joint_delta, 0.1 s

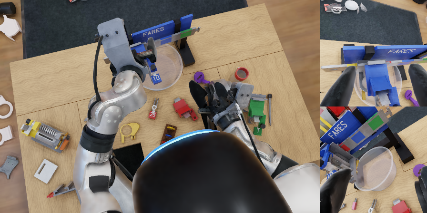R joints 4 -28 27 -29 60 -15 -31, 250 -147 339, 94 1 -34, -21 -78 -59, 81. L joints -65 25 -26 0 -85 45 56, 386 -13 405, 76 -32 -57, -21 -94 25, 68. Camera 118 34 942, 21 -9 -97, -38 -92 0

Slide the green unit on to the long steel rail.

R533461456465504496467499 L534545519457507487429501
